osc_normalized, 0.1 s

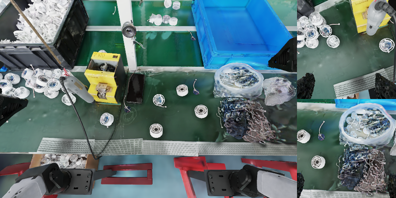R 277 -348 319, 48 2 -88, 2 -100 -1, 94. L 188 323 302, 56 -5 -83, -36 -91 -18, 68. Camera 52 -2 565, 45 1 -89, 1 -100 -1

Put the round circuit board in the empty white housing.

[0.000, 0.000, 0.000, 0.000, 0.000, 0.000, -1.00, -0.033, -0.061, -0.010, 0.007, -0.005, -0.120, -0.30]
